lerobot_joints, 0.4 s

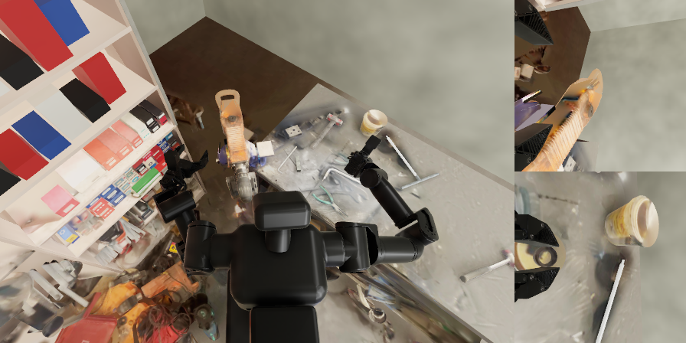R joints -15 -63 20 -111 -105 15 -76, 506 -470 72, 51 -48 -71, -68 -73 0, 30. L joints -3 7 28 -147 -9 69 -54, 480 322 220, 92 -29 -28, -30 -96 1, 103. Camera -158 48 1218, 46 1 -89, 0 -100 -1
{"right_j1.pos": -15.2, "right_j2.pos": -63.1, "right_j3.pos": 19.8, "right_j4.pos": -110.7, "right_j5.pos": -105.2, "right_j6.pos": 14.9, "right_j7.pos": -76.0, "right_grip.pos": 29, "left_j1.pos": -2.9, "left_j2.pos": 7.4, "left_j3.pos": 28.5, "left_j4.pos": -147.0, "left_j5.pos": -8.8, "left_j6.pos": 69.0, "left_j7.pos": -54.4, "left_grip.pos": 100}

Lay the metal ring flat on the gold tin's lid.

{"right_j1.pos": -16.1, "right_j2.pos": -62.0, "right_j3.pos": 20.7, "right_j4.pos": -109.9, "right_j5.pos": -104.3, "right_j6.pos": 15.1, "right_j7.pos": -76.0, "right_grip.pos": 0, "left_j1.pos": -2.9, "left_j2.pos": 7.4, "left_j3.pos": 28.5, "left_j4.pos": -147.0, "left_j5.pos": -8.8, "left_j6.pos": 69.0, "left_j7.pos": -54.4, "left_grip.pos": 100}
